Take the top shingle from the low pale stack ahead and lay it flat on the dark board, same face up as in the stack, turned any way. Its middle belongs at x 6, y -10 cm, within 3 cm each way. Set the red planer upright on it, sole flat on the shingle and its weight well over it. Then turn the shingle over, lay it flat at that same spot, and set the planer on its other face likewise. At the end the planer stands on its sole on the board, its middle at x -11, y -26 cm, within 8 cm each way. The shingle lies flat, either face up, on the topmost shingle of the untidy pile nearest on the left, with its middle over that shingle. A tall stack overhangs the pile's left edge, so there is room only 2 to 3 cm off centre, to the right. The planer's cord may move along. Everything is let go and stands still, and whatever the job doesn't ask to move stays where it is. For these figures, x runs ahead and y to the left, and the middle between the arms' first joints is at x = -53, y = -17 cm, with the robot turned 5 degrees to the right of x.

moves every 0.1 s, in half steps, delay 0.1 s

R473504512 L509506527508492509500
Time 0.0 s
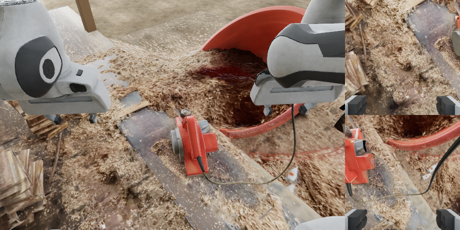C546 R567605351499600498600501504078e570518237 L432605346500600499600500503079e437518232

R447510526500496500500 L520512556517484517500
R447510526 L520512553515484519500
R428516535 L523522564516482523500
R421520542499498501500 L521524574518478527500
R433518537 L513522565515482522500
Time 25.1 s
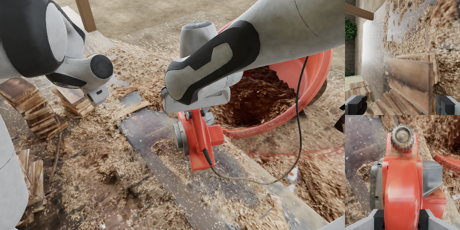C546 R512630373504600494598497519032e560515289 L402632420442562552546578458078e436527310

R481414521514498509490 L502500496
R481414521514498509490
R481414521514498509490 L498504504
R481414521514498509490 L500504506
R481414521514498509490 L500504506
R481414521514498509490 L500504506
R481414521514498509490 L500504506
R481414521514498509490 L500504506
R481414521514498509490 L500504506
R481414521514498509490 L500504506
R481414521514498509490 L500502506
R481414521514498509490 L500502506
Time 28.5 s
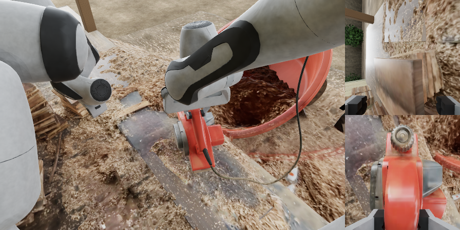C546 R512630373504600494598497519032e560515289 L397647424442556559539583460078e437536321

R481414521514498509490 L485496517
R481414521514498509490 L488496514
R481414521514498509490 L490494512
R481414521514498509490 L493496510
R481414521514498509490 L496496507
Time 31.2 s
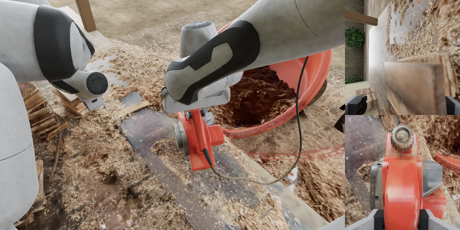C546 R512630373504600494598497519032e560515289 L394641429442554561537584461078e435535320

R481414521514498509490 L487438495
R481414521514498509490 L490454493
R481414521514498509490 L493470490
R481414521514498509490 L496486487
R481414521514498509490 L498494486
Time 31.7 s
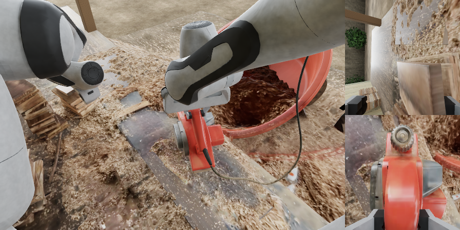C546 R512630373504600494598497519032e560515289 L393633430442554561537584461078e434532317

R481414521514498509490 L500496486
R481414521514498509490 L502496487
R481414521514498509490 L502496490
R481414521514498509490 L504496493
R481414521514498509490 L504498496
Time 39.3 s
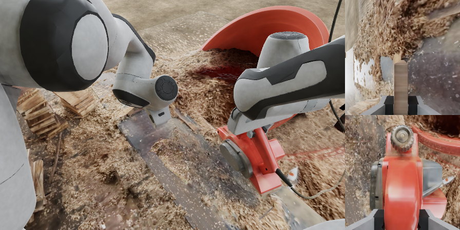C546 R555629353501600491593502537032e570512259 L466649408466575557539567436013e451528309

R498426530520498503490
R498426530520498503490
R498426530520498503490 L496504501499500501540
R498426530520498503490 L496508504499500501540
R498426530520498503490 L497510500499500501540
R498426530520498503490 L502512496500500500540
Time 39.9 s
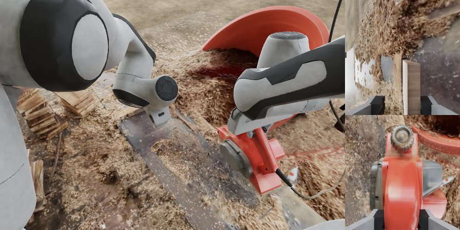C546 R555629353501600491593502537032e570512259 L466649408465574557539567437046e451528309

R498426530520498503490 L506522492497500500523
R498426530520498503490 L509532486496500498513
R498426530520498503490 L512544483493500496500
R498426530520498503490 L509554483489500494500
R498426530520498503490 L509564483487500493500
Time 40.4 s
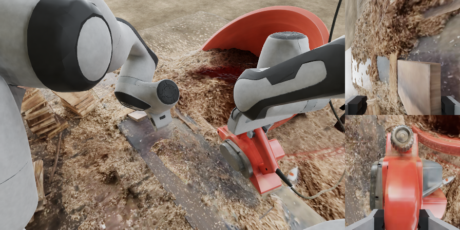C546 R555629353501600491593502537032e570512259 L467652406466575556539566436078e452529311

R498426530520498503490 L509570486486500491500
R498426530520498503490 L510568490486500488500
R498426530520498503490 L510566493485500487500
R498426530520498503490 L509554497486500486500
R498426530520498503490 L507542499488500487500
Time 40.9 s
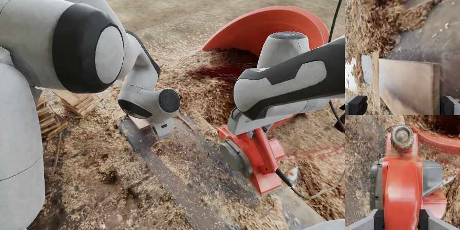C546 R555629353501600491593502537032e570512259 L468663403467579552539561432078e453533315

R498426530520498503490 L510528493490498487500
R498426530520498503490 L514516486493498490500
R498426530520498503490 L520508475493498490500
R498426530520498503490 L523504467495498491500
R498426530520498503490 L522492459495498491500
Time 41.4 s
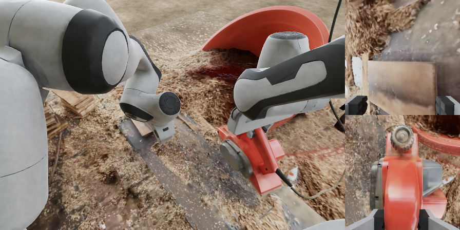C546 R555629353501600491593502537032e570512259 L470667402469581550541559430078e454535317

R498426530520498503490 L518480452494498494500
R498426530520498503490 L511448459494498494500
R498426530520498503490 L504418463496496496500
R498426530520498503490 L472402488487498493500
R498426530520498503490 L442398509479498490500
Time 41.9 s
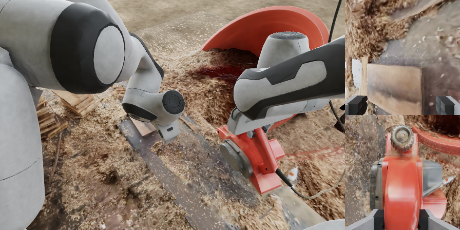C546 R555629353501600491593502537032e570512259 L474662399471582549543557430078e453532314

R498426530520498503490 L427420517478500488500
R498426530520498503490 L429444515479502487500
R498426530520498503490 L446468504483504485500
R498426530520498503490 L466484496485504487500
R498426530520498503490 L482490493488504487500
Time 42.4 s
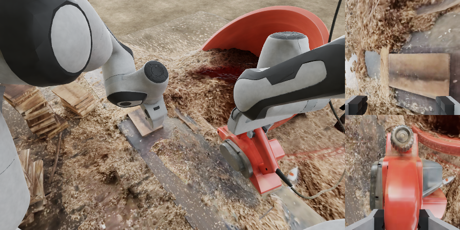C546 R555629353501600491593502537032e570512259 L463650405473587541546549426078e446527309

R498426530520498503490 L489490494490504490500
R498426530520498503490 L489488494492504488500
R498426530520498503490 L486486497493504490500
R498426530520498503490 L483484500493504490500
R498426530520498503490 L484484501493504490500
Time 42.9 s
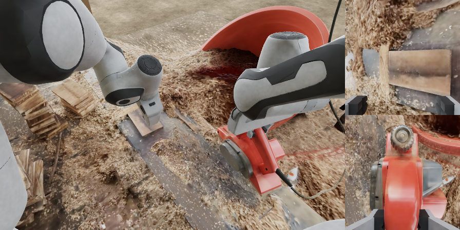C546 R555629353501600491593502537032e570512259 L461649405475590536547544423078e443526309

R498426530520498503490 L489486500495502491500
R498426530520498503490 L492490497497502491500
R498426530520498503490 L496492496499502493500
R498426530520498503490 L497492494499504493500
R498426530520498503490 L499492496499504493500
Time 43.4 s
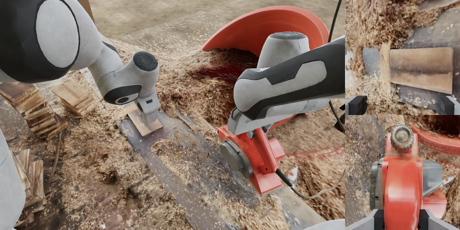C546 R555629353501600491593502537032e570512259 L459648406476591535547542423078e442526309

R498426530520498503490 L497492494499502493500
R498426530520498503490 L497494494500502494500
R498426530520498503490 L496496493
R498426530520498503490 L497498491
R498426530520498503490 L500500492
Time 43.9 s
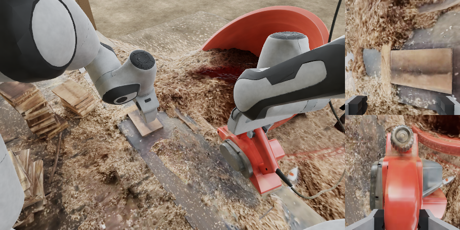C546 R555629353501600491593502537032e570512259 L459647406479591535548541422078e442526308

R498426530520498503490 L502500496
R498426530520498503490
R498426530520498503490
R498426530520498503490
R498426530520498503490
R498426530520498503490 L472498491
R498426530520498503490 L444494482
R498426530520498503490 L442494480
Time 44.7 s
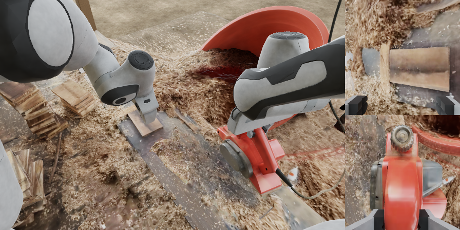C546 R555629353501600491593502537032e570512259 L458647405479591535548540422078e441525307

R482426539520496503490 L426490474
R466426549520496503490 L419488470
R452424557520496503490 L416488467
R430424572520496503490 L407486464
R415426584520498503490 L406486462
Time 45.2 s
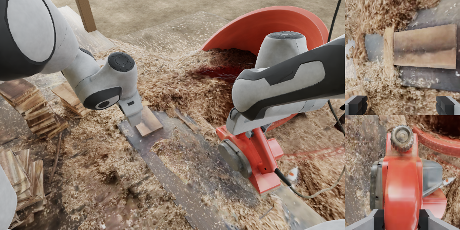C546 R554629354502600492592502538032e570512260 L445646400479592534549540422078e437523304

R403428593518498505490 L406486462
R397430598518500505490 L406486460
R394430601517500506490 L406486460
R394432601517500506490 L408486461
R393430599515500507490 L408486461
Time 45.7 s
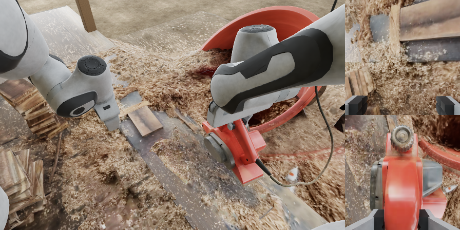C546 R541628361503600493592500540032e567512269 L427644394479592534549540423078e432520299

R393430599515500507490 L408486461
R393428597515500507490 L410488461
R390426596515500507490 L437490472
R390426596517500506490 L465494481
R395424592515498505490 L489496491
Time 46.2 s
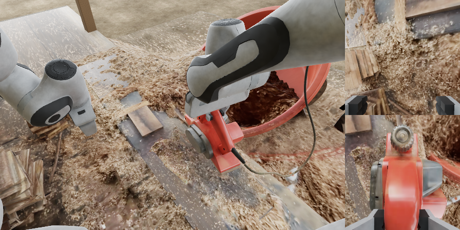C546 R525628371502600493591501541032e563513281 L411642388479591535549540423078e428518294

R395422592515498505490
R393420591514498503490
R396420588513498505490
R393418588513500505490
R392418589513500505490
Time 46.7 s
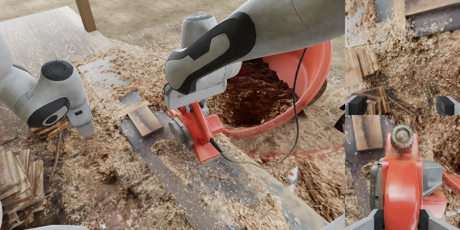C546 R510629380502600494591501542032e559517293 L411642388479591535548541422078e427518293

R395416587513500505490
R392414587513498505490
R390414588513498505490
R412412573513498505490
R415412570513500505490
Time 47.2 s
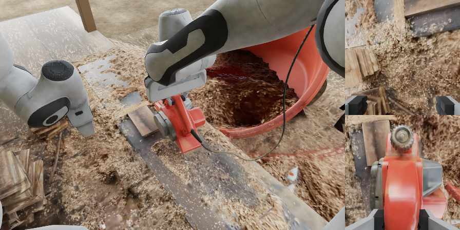C546 R496629390502600494590500544032e554522304 L411642388479591535547541422078e428518293

R412412570513500505490
R402410574513500505490
R396408577514498506490
R414408566513500507490
R409408567513500507490
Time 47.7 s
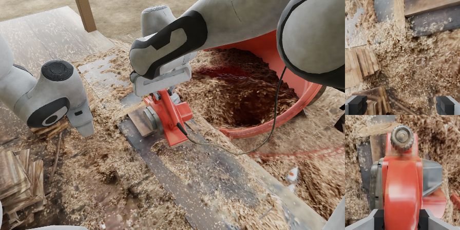C546 R485629397503600495590500544032e549528313 L411642388479591535547541422078e428518293

R406406570511500506490
R406406570511498506490
R395404575513498507490
R415406564511500509490
R409406567511500509490
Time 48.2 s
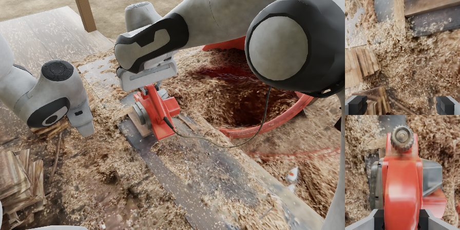C546 R473629404504600495589499546032e543536319 L411642388479591535547541422078e428518293

R429406556511500509490
R437418552513500507490
R439430550513500507490
R451440541511500506490
R460446536510500507490
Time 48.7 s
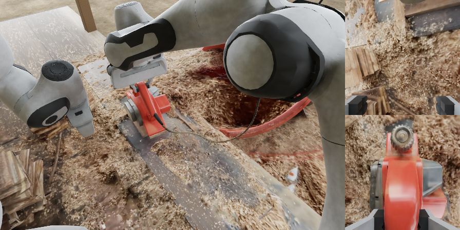C546 R465631409503600495589499546032e538543324 L411642388479591535548541422078e428518293

R468442530510502507490
R472436529513502507490
R472426529514502509490
R471420530515500510490
R468418530515500510490
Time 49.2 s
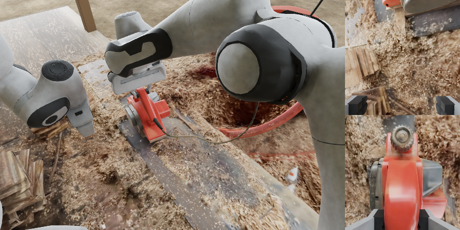C546 R464638410505600493589499546032e536548327 L411642388479591535548541422078e428518293

R467420529515500510490
R468424528515500510490
R468426528515500510490
R470428529515500510490
R470434529515500510490
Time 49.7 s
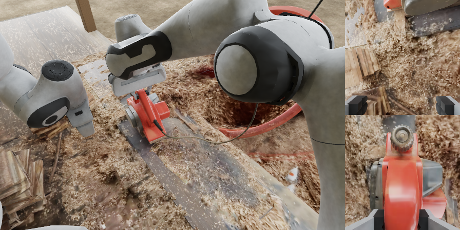C546 R464640410504600493589499546032e536548328 L411642388479591535548541422078e428518293

R474446525515500510490
R478458521515500510490
R481466518514502509490
R486472514512500510490
R487476512511500509490
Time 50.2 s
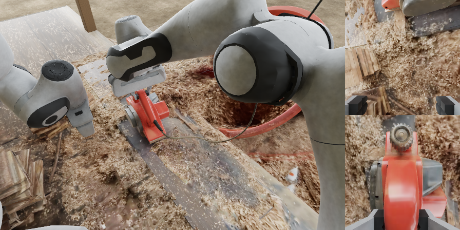C546 R464641410504600495589499546032e536549328 L411642388479591535548541422078e428518293

R487476512511500509490
R490482510511500509490
R491486508511500509490
R494492508511500509490
R496498507511500509490
R496500507510500507490
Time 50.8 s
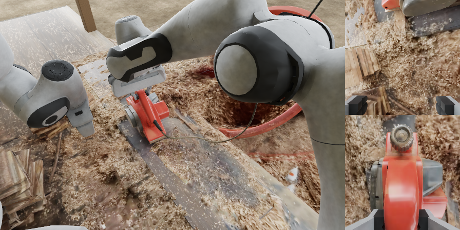C546 R464641410503600496589499546032e536548327 L411642388479591535548541422078e428518293

R496500507510500507490
R496500507508500506490
R496500507508500506490
R496500507508500506490
R496500507508500506490
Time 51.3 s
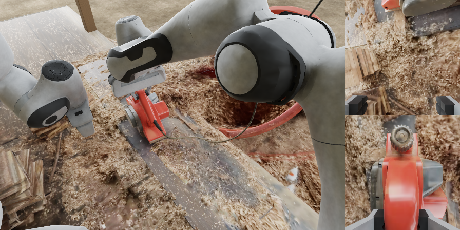C546 R464641410503600496589499546031e536548327 L411642388479591535548541422078e428518293

R496500507508500506490
R497500506507500504490
R497500506504500504490
R498500507
R498500507503502503524
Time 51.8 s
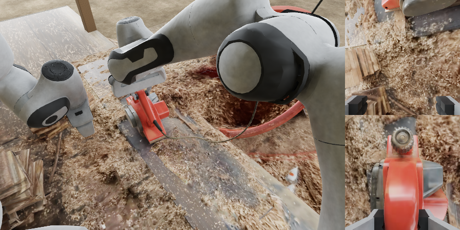C546 R463641410501600499589500546031e537547327 L411642388479591535548541422078e428518293

R498500507503502503524
R498500507501502501524
R497500497500500500506
R496500493
R496500493
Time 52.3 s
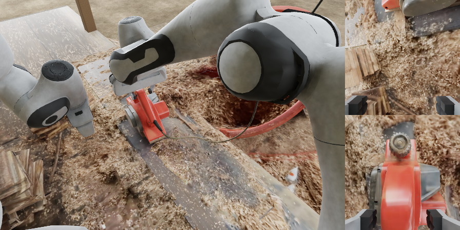C546 R464641412500600501589500546056e537546327 L411642388479591535548541422078e428518293

R496500493
R496500493
R497500494
R499500496
hold
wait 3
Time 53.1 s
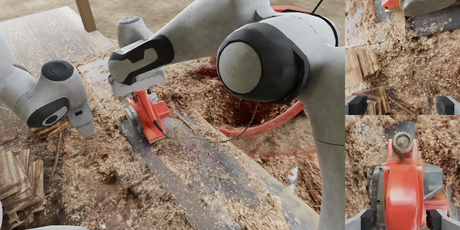C546 R463641411500600501589500546055e537546326 L411642388479591535548541422078e428518293

hold
hold
hold
R501500501500500500460
R501500501500500500460
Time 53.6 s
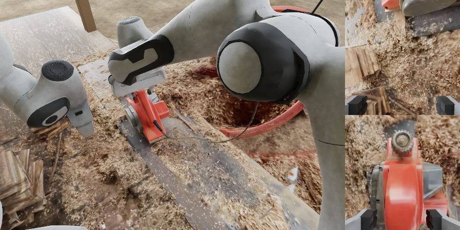C546 R463641411500600500589500546047e537546326 L411642388479591535548541422078e428518293

R501500501500500500461
R501498501500500500469
R501498501500500500469
R501498501500500500469
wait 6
R501482501
R501468501
R501450501
R501434501
R501418501
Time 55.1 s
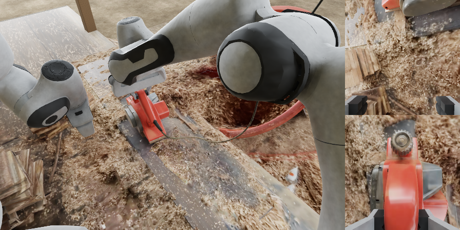C546 R463641411500600500589500546031e537546326 L411642388479591535548541422078e428518293

R500402503
R496386504
R491372508
R486356511506500506490
R483360514508500509490
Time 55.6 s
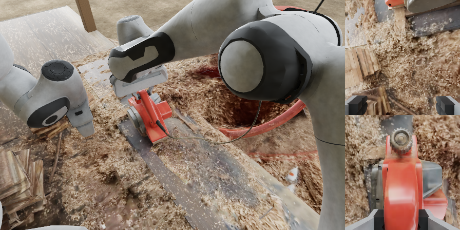C546 R466639409504600496589498545031e537546326 L411642388479591535548541422078e428518293

R478352515508500512490
R478350515508500512490
R478346512507498510490
R480358511507498510490
R479372509507498510490
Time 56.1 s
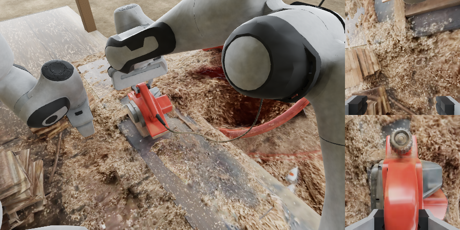C546 R466631410505600497589497545031e538544325 L411642388479591535548541422078e428518293

R479386509507498513490
R479396509507498513490
R479400509505498511490
R480400511505498511490
R480400511505498511490
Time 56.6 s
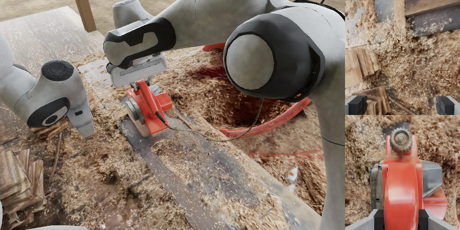C546 R466629410505600497589497545031e538543324 L411642388479591535548541422078e428518293

R480400511507498513490
R503402497507500513490
R526402484507500513490
R552402467508500512490
R569402456510500513490
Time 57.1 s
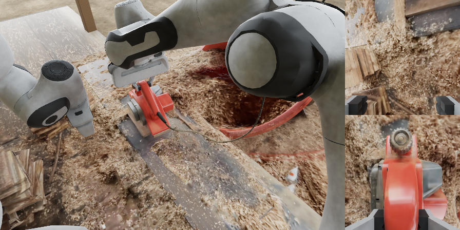C546 R468629409505600496590497544031e540541323 L411642388479591535548541422078e428518293

R572400451510500513490
R576400447511500512490
R576402444511498512490
R572404445512498513490
R573406444512500513490
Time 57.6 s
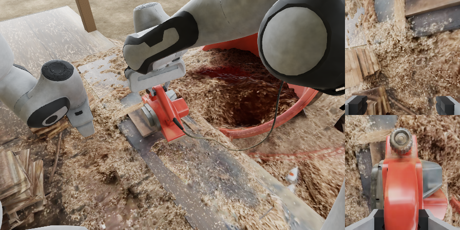C546 R483629401506600494590497543031e547531316 L411642388479591535548541422078e428518293

R575406445514500514490
R573406449515500513490
R575406451515500513490
R576408452517500512490
R575408456517500512490
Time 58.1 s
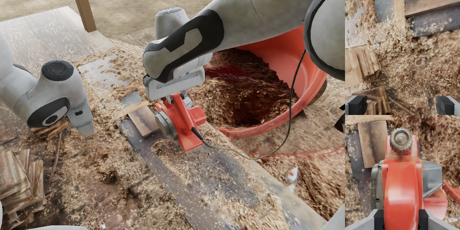C546 R498629390505600493591498542031e554523305 L411642388479591535548541422078e428518293

R576410458517502512490 L521504508
R577410459517502512490 L542506515
R574410462517502512490 L558508520
R574410462518502513490 L574510529
R576410464518500513490 L583510532
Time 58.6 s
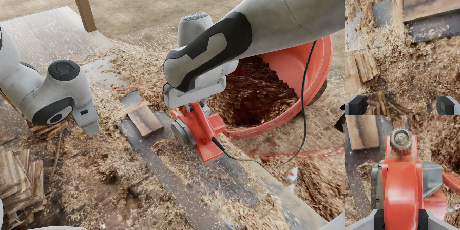C546 R514630380506599492591498541031e559517294 L416642389480591536547541422078e429518294

R574412465520500512490 L585510535
R574414465520502512490 L587510536
R574414465520502512490 L587512536
R571416468521502513490 L584512536
R573416469521502513490 L585514537
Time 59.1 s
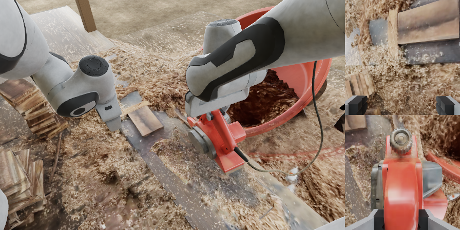C546 R530629370506599491592499540031e563513282 L433643395480591536547541421078e433520298

R571418471521502513490 L585514537
R571418473521500513490 L585514537
R563420479522500512490 L584514536
R553420486522500512490 L578512533
R540420495522500512490 L567512530497494500500
